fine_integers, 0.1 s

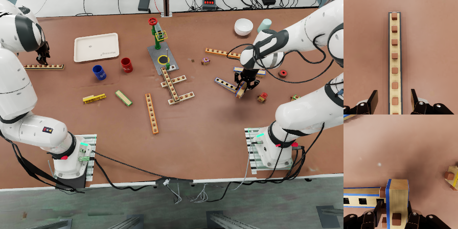R 299 -420 51, -25 8 -96, -62 -78 10, 43. L 557 751 73, 1 26 -97, 100 -5 -1, 57. Camera -257 11 1030, 39 -1 -92, -5 -100 -1
29912,-42040,5142,29250,-10429,-4200,4331,55736,75085,7332,-21313,-20274,-2762,5743

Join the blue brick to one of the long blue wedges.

29898,-42136,5243,29250,-10429,-4201,5376,55739,75076,7329,-21308,-20281,-2754,5760
